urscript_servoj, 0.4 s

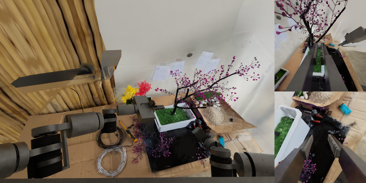R joints 122 -66 3 99 -1 -89 -44, 389 -368 178, 53 -24 -82, -72 -64 -27, 31. L joints -125 -115 165 -18 15 -26 -42, 503 -135 321, 26 -93 -27, -96 -27 1, 6. Torso joints 56. Base. Camera 77 -3 911, 68 0 -73, -1 -100 -1
servoj([2.1239, -1.1452, 0.0459, 1.7362, -0.0097, -1.5534, -0.7602]) # right
rq_move(155) # right
servoj([-2.1863, -1.9994, 2.8881, -0.3134, 0.2695, -0.4623, -0.7304]) # left
rq_move(235) # left
set_torso([0.056])
set_base([0.000, 0.000, 0.0000])

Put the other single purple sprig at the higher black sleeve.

servoj([2.1458, -1.0885, 0.0878, 1.7202, 0.1214, -1.4320, -0.9148]) # right
rq_move(157) # right
set_base([0.000, 0.000, -0.0004])
